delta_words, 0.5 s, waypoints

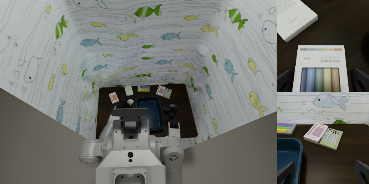R 296 1263 524, -3 36 93, 100 -1 4, 89. L -94 1402 616, 36 70 62, 86 0 -50, 89. Camera 1421, 1 88 47, 100 -1 0

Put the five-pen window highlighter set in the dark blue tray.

R up 1 tipaway 0 L away 1 tipaway 0 close 30
